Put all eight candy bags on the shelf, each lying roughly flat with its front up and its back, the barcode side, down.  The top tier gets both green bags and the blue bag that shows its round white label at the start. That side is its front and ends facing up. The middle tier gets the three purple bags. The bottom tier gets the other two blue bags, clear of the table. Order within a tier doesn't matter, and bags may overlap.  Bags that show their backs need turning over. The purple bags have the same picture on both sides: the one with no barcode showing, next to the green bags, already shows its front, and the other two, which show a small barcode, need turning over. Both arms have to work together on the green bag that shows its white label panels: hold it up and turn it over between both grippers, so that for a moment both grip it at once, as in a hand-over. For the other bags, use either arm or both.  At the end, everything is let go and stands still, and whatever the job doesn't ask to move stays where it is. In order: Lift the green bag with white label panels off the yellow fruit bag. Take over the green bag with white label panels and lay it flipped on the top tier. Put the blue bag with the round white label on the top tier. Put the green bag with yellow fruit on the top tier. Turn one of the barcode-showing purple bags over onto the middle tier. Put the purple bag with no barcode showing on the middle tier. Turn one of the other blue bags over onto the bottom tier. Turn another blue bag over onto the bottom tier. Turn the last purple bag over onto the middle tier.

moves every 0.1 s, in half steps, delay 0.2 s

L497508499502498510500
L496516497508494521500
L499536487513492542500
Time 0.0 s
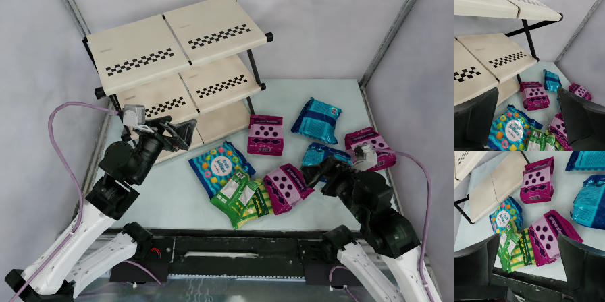C559 R557675335473533590585552506084 L465643357541488590582462457085

L502554477518492558500
L509576463524494579500
L507586453530494592500
L509594445534498601500
L511600444536500605500
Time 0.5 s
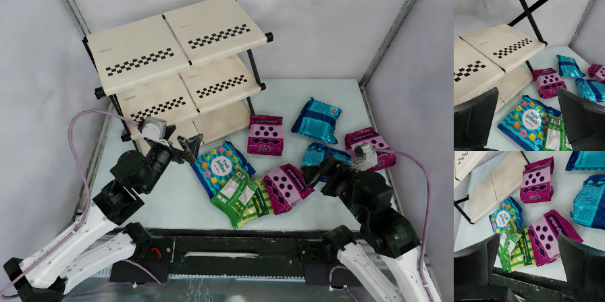C559 R557675335473534590585552506084 L469655353545495589589490454085

L512600446540504603500
L514600445541508600500
L516596444543514597500
L521592441543518592500
L527594439543522590500
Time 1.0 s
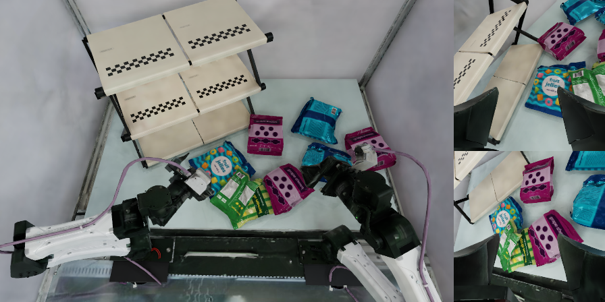C559 R557675335473534590585552506084 L476677338556510582567553448085

L530598437544524588500
L529596440541528582500
L529596440538530577500
L524578449533528562500
L521562455527524549500
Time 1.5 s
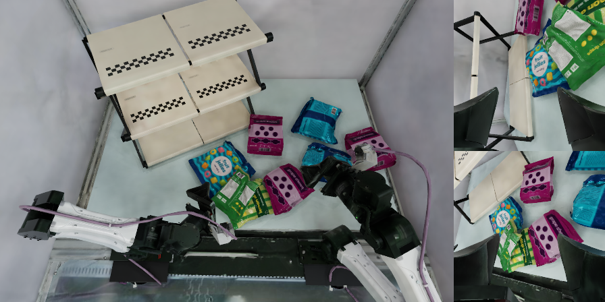C559 R557675335473534590585552506084 L484701324562529573508590457085

L513538472519516531500
L509522481513510518500
L505504491507504506500
L503496496
L500492500
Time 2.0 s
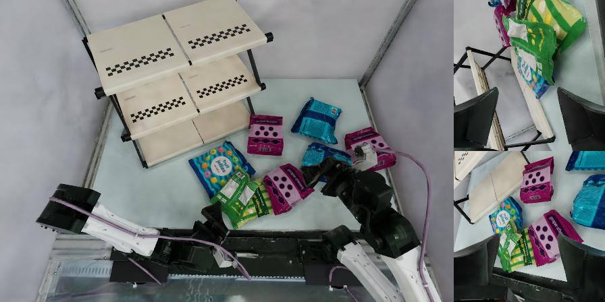C559 R557675335473534590585552506084 L487714316562540567472591471085

L501492502
L501494502
L501494502
L498494501
L498496501
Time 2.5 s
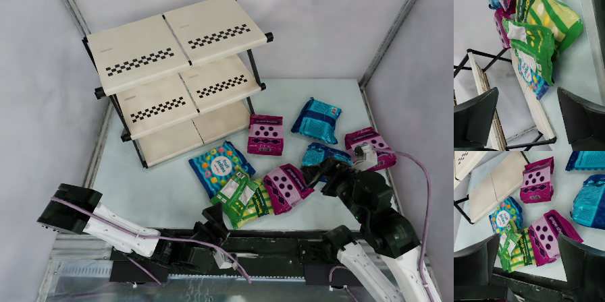C559 R557675335473534590585552506084 L488714315563540567471592472085

hold
hold
hold
hold
hold
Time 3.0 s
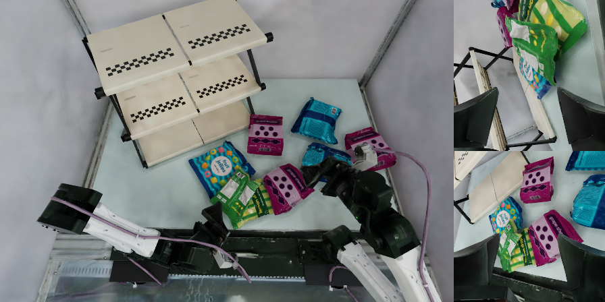C559 R557675335473534590585552506084 L487713316562538568473592473085

L509506500500500496500
L518510500498500490500
L521526503498500490500
L524534504497500488500
L530532512498504492500
L538524520497506495500
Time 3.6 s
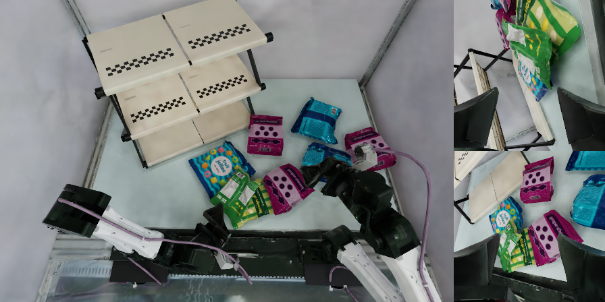C559 R557675335473534590585552506084 L489717315563538568473593474085

L554504534497508493500
L566494542495510494500
L569490549496508495500
L574484549497508495500
L572478537498508490500
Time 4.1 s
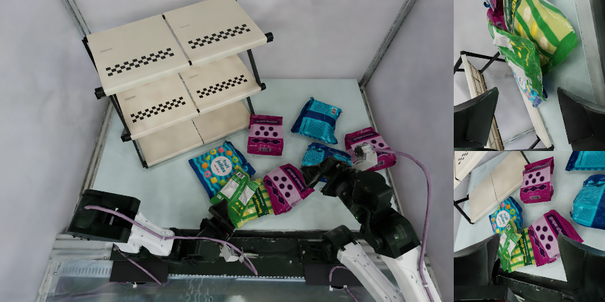C559 R557675335473534590585552506084 L492723323560539570470592474085

L562476528497506488500
L549478515499506485460
L540478510500504482460
L534484506502504481460
L531484505502504481460
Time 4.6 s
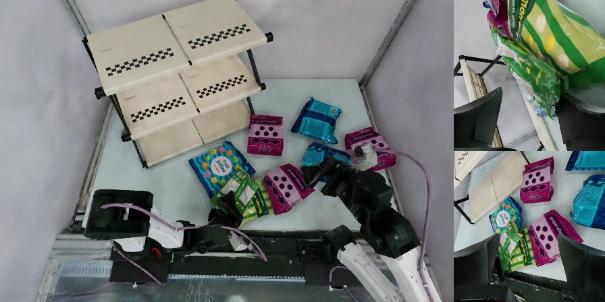C559 R557675335473534590585552506084 L498723330559539570470592474060

L525492506502504486460
L518502505502504490475
L513502505500502491485
L512498503498502492486
L502494499497502504486
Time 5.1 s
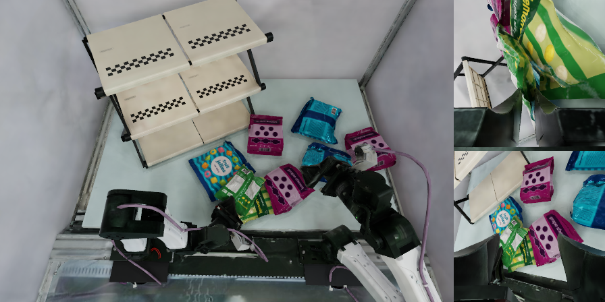C559 R557675335473534590585552506084 L500724330561535571473593476015

L490490498497502512490
L487456495498502514490
L486424493497502512490
L502402495498502496490
L522396494499502483490
